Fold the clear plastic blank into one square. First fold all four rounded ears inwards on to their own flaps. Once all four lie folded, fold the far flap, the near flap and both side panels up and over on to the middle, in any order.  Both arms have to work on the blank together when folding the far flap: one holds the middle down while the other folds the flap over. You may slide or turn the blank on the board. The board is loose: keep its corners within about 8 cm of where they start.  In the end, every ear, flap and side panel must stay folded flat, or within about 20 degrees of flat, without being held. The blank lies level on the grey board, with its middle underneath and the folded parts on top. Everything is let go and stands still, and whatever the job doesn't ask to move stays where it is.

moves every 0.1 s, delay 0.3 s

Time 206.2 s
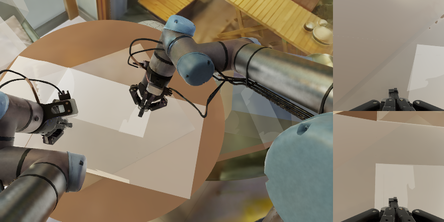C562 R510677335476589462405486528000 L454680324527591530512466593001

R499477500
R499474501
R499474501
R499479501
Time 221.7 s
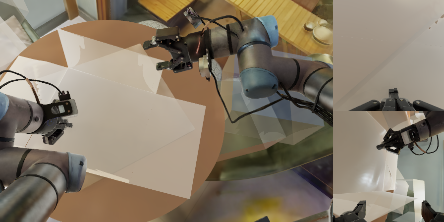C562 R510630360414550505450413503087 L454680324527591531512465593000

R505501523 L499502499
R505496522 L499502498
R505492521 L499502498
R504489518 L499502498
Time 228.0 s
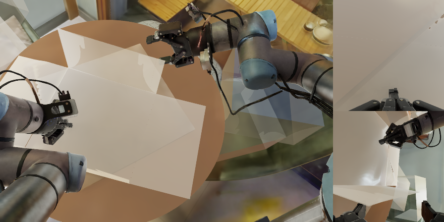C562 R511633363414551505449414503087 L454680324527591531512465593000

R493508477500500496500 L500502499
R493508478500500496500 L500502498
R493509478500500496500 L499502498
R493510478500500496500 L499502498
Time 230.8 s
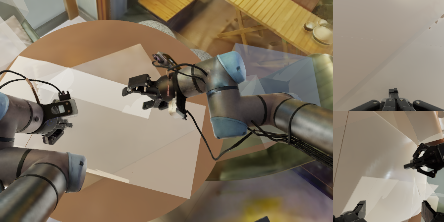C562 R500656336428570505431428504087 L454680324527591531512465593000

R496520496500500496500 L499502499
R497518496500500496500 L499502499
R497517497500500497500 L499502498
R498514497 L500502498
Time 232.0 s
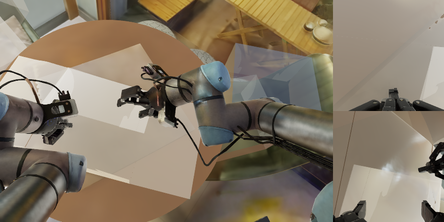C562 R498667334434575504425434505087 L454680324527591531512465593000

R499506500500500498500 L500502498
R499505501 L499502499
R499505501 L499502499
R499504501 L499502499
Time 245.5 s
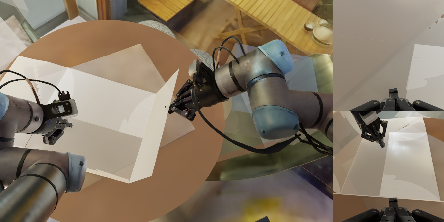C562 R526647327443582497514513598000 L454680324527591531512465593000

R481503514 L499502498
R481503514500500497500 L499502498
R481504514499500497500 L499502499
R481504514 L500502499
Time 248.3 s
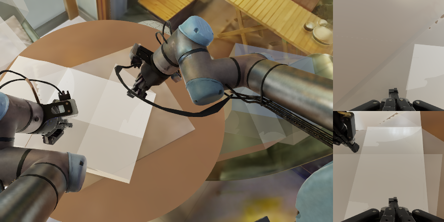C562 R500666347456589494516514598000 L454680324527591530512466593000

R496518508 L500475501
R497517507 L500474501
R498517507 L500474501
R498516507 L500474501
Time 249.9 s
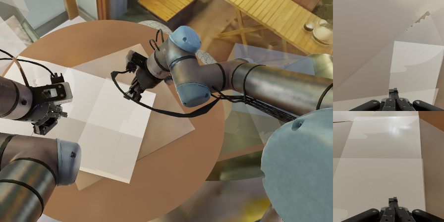C562 R497678352456589494516514598000 L454660324527592530512466593000

L500484501
L500486501
L500487501
R500501500 L500488500
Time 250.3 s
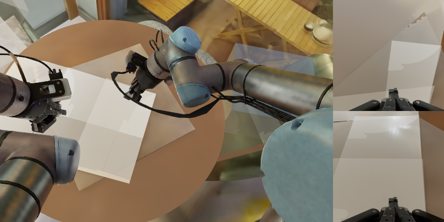C562 R498678352456589494516514598000 L454656324527592530512466593000

L500488500
L500489500
L500490501
R500501500 L500491501
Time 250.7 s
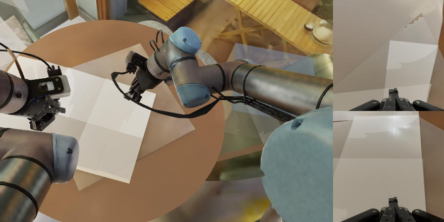C562 R498678352456589494516514598000 L454653324527592530512466593000

L500492501
L500493501
R500501500 L500493501
R500501500 L500493500
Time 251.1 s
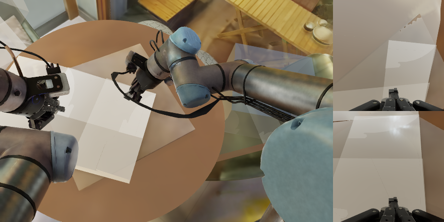C562 R498678352456589494516514598000 L454652324527592530512466593000

R500501500 L500493500
R501502499 L500494500
R501502499 L500494501
L500494501
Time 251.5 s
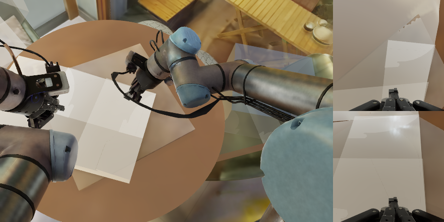C562 R498678352455589494516514598000 L454651324527592530512466593000

L500494501
L500494501
R501502499 L500494500
R501502499 L500494500
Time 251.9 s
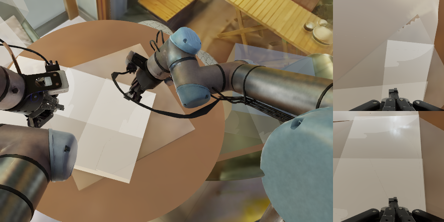C562 R498678352455589495516514598000 L454650324527592530512466593000

R501502499 L500494500
R501502499 L500495501
R501502499 L500496501
R501502499 L500497501
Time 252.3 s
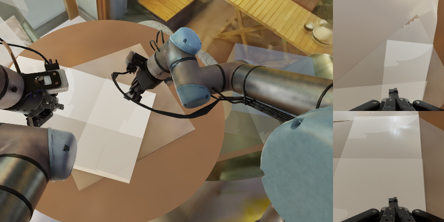C562 R498678352455589495516514598000 L454648324527592530512466593000

R501502499 L500497501
R501502499 L500498500
R501502499 L500498500
R501502499
R501502499
R501502499
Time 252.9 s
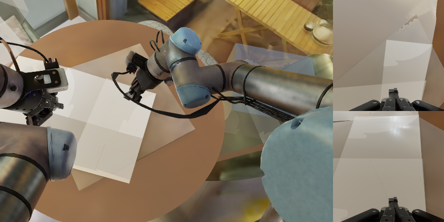C562 R498678352455589495516514598000 L454648324527592530512466593000

R501502499
R501502499
R501502499
R501502499
R501502499 L498496496501501500500
R501502499 L491484484504501502500
R501502499 L482469466509501504500
R501502499 L472456445514500507500
R501502499 L465448428518500509500
R501502499 L461448417520499511500
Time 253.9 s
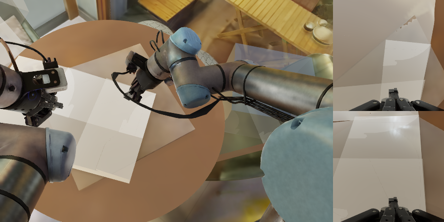C562 R498678352455589495516514598000 L454645322527591532513464592000

R501502499 L460454413520499511500
R501502499 L464464420518498510500
R501502499 L472476436514499508500
R501502499 L481486457510499506500
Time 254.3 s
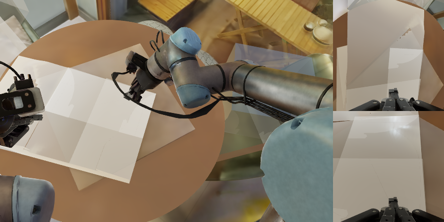C562 R498678352455589495516514598000 L445632305520587545516452586000

R501502499 L488493474506499503500
R501502499 L494497487503500502500
R501502499 L496500493
R501502499 L498501497
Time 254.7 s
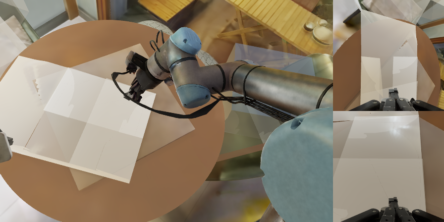C562 R498678352455589495516514598000 L439626291514582555519443580000

R501502499 L499501498
R501502499
R501502499
R501502499
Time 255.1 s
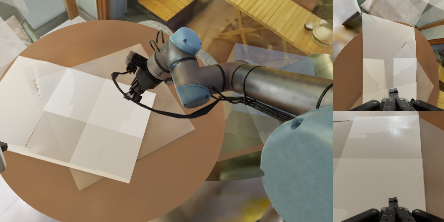C562 R498678352455589495516514598000 L438626289513582556519443580000

R501502499
R501502499
R501502499
R501502499
R501502499
R501502499 L498504497
R501502499 L496508493
R501502499 L495512490
R501502499 L494515487
R501502499 L494517487
R501502499 L493518486
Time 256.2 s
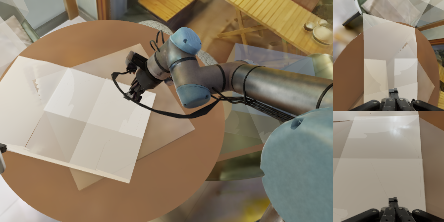C562 R498678352455589495516514598000 L438627288513582556519443580000

R501502499 L495520490
R501502499 L497521493
R501502499 L498523497
R501502499 L499523499
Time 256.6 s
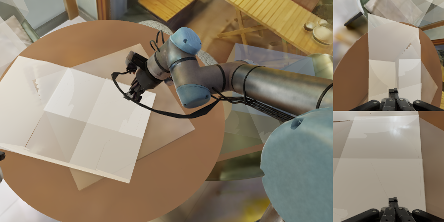C562 R498678352455589495516514598000 L436632285513582556519443580000

R501502499 L501522504
R501502499 L502520508
R501502499 L503519512
R501502499 L503517512
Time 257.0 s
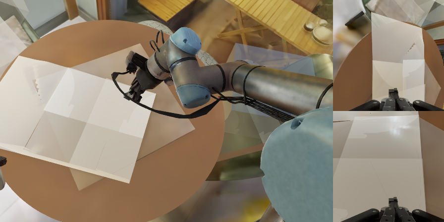C562 R498678352455589495516514598000 L436637284513582556519443580000

R501502499 L504513515
R501502499 L505510518
R501502499 L505507520
R501502499 L505504522
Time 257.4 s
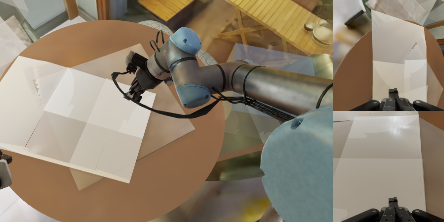C562 R498678352455589495516514598000 L436642287513582556519443580000

R501502499 L505503523
R501502499 L506504523
R501502499 L506505523
R501502499 L506506522
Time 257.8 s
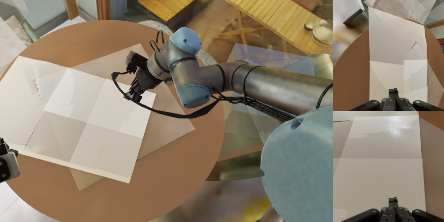C562 R498678352455589495516514598000 L437643292513582556519443580000

R501502499 L506507522
R501502499 L505507523
R501502499 L505508523
R501502499 L505508522
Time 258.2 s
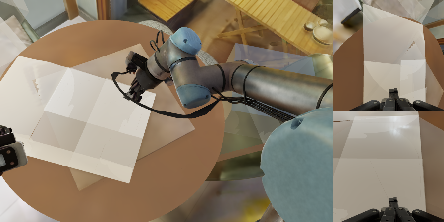C562 R498678352455589495516514598000 L439645297513582556519443580000

R501502499 L505509522
R501502499 L505510521
R501502499 L505511521
R501502499 L505511520
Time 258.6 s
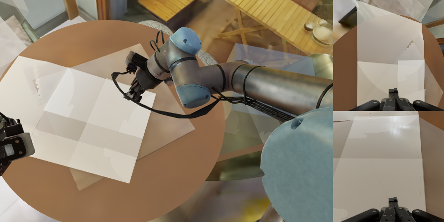C562 R498678352455589495516514598000 L440647302513582556519443580000

R501502499 L505512520
R501502499 L505512520
R501502499 L505513520
R501502499 L505512520
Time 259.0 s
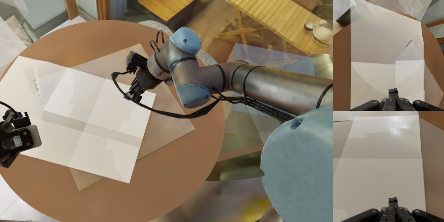C562 R498678352455589495516514598000 L441650307513582556519443580000

R501502499 L505514519
R501502499 L505515518
R501502499 L505516518
R501502499 L504516517
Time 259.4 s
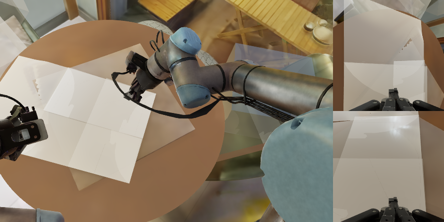C562 R498678352455589495516514598000 L442653311513582556519443580000

R501502499 L504517516
R501502499 L504517515
R501502499 L504518515
R501502499 L504518514
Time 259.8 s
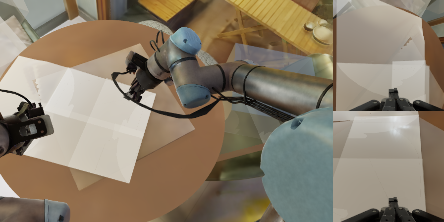C562 R498678352455589495516514598000 L443657315513582556519443580000

R501502499 L503519514
R501502499 L503520513
R501502499 L503520512
R501502499 L503520511
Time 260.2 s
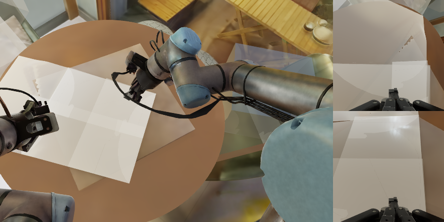C562 R498678352455589495516514598000 L444661319513582556519443580000

R501502499 L503521510
R501502499 L503521509
R501502499 L502522508
R501502499 L502518507
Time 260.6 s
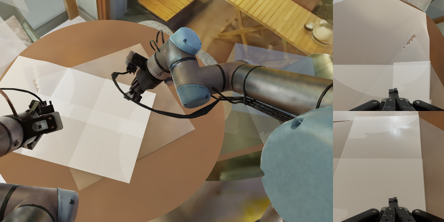C562 R498678352455589495516514598000 L444666321513582556519443580000

R501502499 L502519506
R501502499 L502519505
R501502499 L502520504
R501502499 L501518504
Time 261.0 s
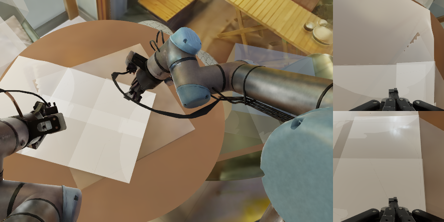C562 R498678352455589495516514598000 L444671323513582556519443580000

R501502499 L501516503
R501502499 L501512502
R501502499 L501510502
R501502499 L501506502
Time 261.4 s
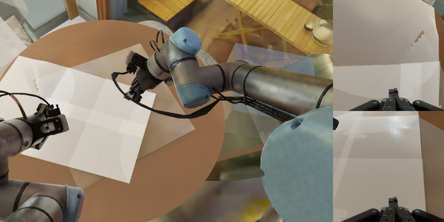C562 R498678352455589495516514598000 L445676324513582556519443580000

R501502499 L501504501
R501502499 L501496501
R501502499 L500489501
R501502499 L500483501
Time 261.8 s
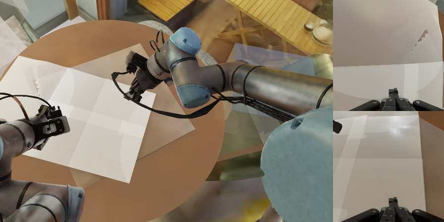C562 R498678352455589495516514598000 L445678324513582556519443580000

R501502499 L500477501
R501502499 L500475501
R501502499 L500475501
R501502499 L500474501
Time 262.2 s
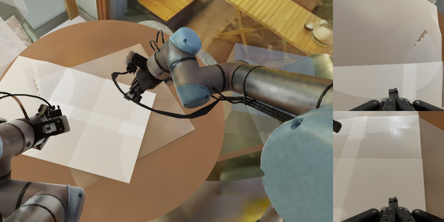C562 R498678352455589495516514598000 L445676324513582555519443580000

R501502499 L500474501
R501502499 L500474500
R501502499 L500474500
R501502499 L500474500
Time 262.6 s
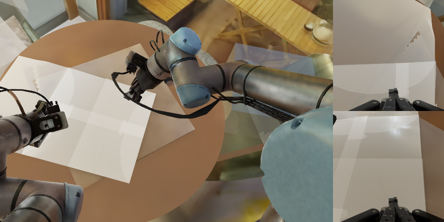C562 R498678352455589495516514598000 L445670324513582555519443580001

R501502499 L500474500
R501502499 L500480501
R501502499 L500485501
R501502499 L500491501
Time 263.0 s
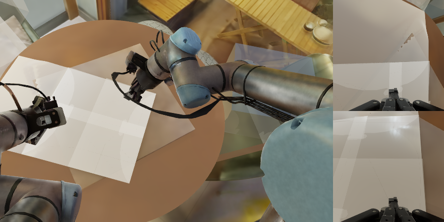C562 R498678352455589495516514598000 L445665324513582555519443580000

R501502499 L500494501
R501502499 L500496501
R501502499 L500497500
R501502499 L500498500
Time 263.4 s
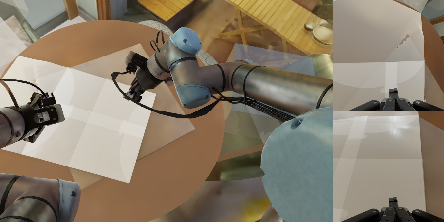C562 R498678352455589495516514598000 L445662324513582555519443580000

R501502499
R501502499
R501502499
R501502499
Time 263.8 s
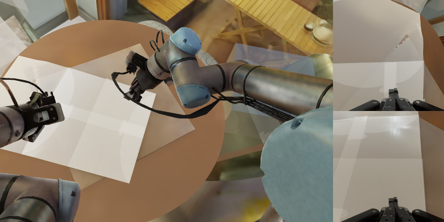C562 R498678352455589495516514598000 L445661324513582556519443580001

R501502499
R501502499
R501502499 L499502501
R501502499 L496504503498500500500
R501502499 L490508507495501501500
R501502499 L484512511492501501500
R501502499 L476516515488502501500
R501502499 L468519517485503501500
R501502499 L460522518482504500500
R501502499 L452524518480504499500
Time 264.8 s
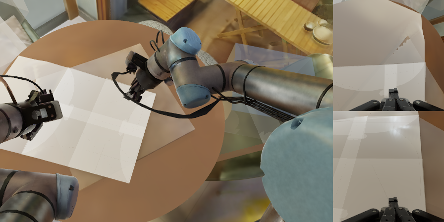C562 R498678352455589495516514598000 L442663326513584552520446582001

R501502499 L446524516478505497500
R501502499 L440524512477505496500
R501502499 L435522508476505493500
R501502499 L432519502476505491500
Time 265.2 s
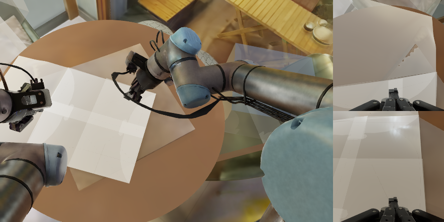C562 R498678352455589495516514598000 L431669331515592536523461589001

R501502499 L430516497476504489500
R501502499 L429512491477504487500
R501502499 L429507486478503485500
R501502499 L431503481480502483500
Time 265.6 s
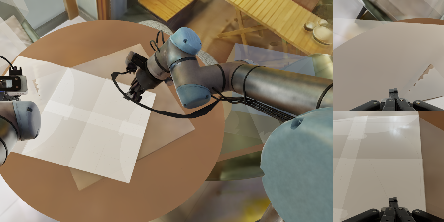C562 R498678352455589495516514598000 L417673333521596519525476594001

R501502499 L434499478482502482500
R501502499 L438496475484501481500
R501502499 L443494474486500481500
R501502499 L449492474488499482500
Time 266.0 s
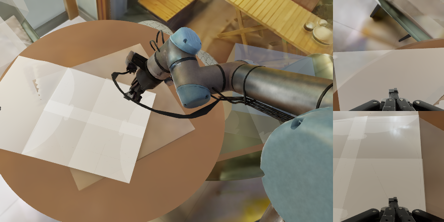C562 R498678352455589495516514598000 L400675329533594501525490596001

R501502499 L456491475490499484500
R501502499 L463491478492498486500
R501502499 L471492481494499488500
R501502499 L479494486496499491500
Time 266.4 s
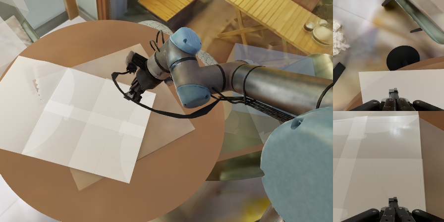C562 R498678352455589495516514598000 L386673323547588491524497597001

R501502499 L487497491497499494500
R501502499 L493499495498499497500
R501502499 L496500497
R501502499 L498501499
